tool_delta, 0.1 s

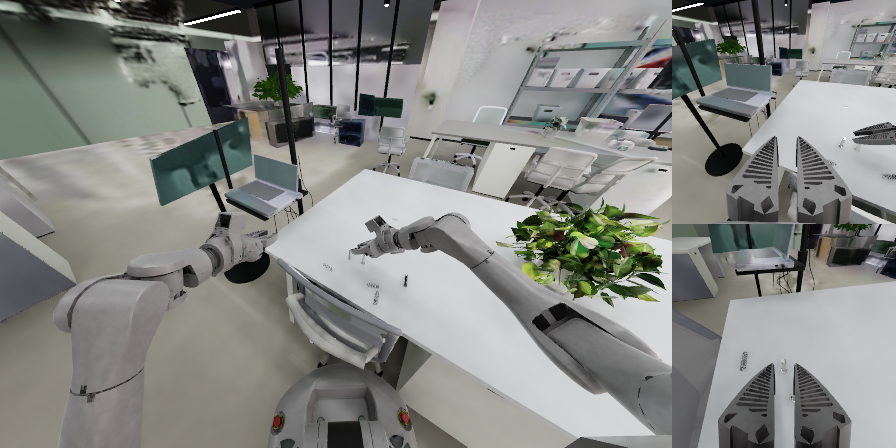R 88 575 555, -47 72 52, 74 0 67, 34. L -220 420 472, 21 47 86, 97 0 -23, 34. Base. Camera 666, 0 62 78, 100 0 0

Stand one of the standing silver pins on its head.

R499500504500500500499 L500500500500500500499
